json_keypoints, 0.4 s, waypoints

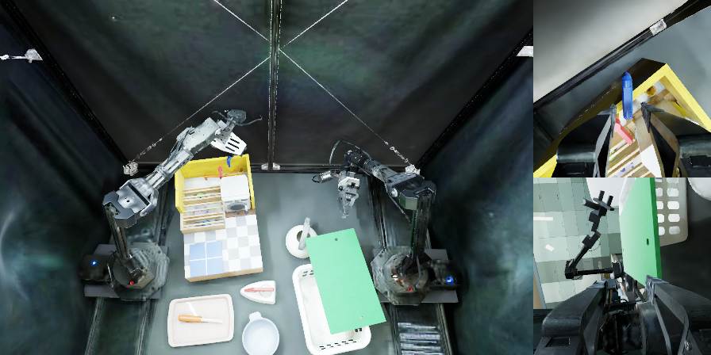R 179 -259 169, -97 22 -13, 13 -2 -99, 36. L 375 146 247, 24 -14 -96, -49 -87 0, 23. Camera -218 11 1244, 44 0 -90, 2 -100 0
{"right": {"points": [294.6, -285.9, 185.0, 175.0, -258.5, 196.7, 182.5, -259.5, 141.1]}, "left": {"points": [346.4, 163.1, 362.7, 364.7, 127.2, 247.6, 386.1, 164.9, 247.4]}}

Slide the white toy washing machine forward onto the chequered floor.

{"right": {"points": [292.8, -256.2, 191.1, 180.7, -207.7, 206.9, 188.2, -204.3, 151.8]}, "left": {"points": [318.4, 148.0, 357.8, 334.8, 117.0, 240.6, 348.4, 163.6, 240.2]}}
